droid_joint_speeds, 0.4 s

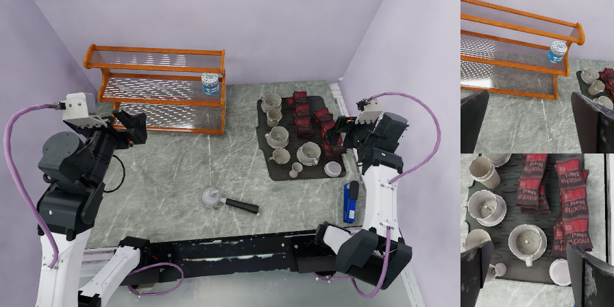R joints -26 65 55 -23 -28 -10, 329 -379 228, 87 10 -48, 5 -99 -12, 79. L joints -14 51 79 -33 -5 -13, 276 245 443, 99 -15 -8, -13 -96 24, 88. Camera -100 17 957, 45 -3 -89, -7 -100 0

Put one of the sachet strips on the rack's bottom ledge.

[-0.15, 0.69, -0.16, 0.56, -0.05, -0.30, 0.11, 0.00, 0.00, 0.00, 0.00, 0.00, 0.00, 0.00]
